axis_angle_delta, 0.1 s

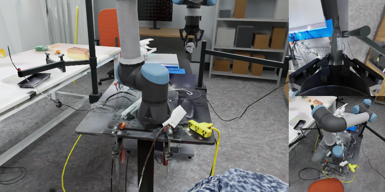R 294 -330 257, -6 4 -100, -54 -84 -1, 44. Camera -928 379 534, 87 -31 -39, -34 -94 0

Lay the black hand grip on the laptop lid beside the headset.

position: 12.0 -3.1 -1.4; rotation: 0.00 0.00 1.00 3.7; gripper: 0.4
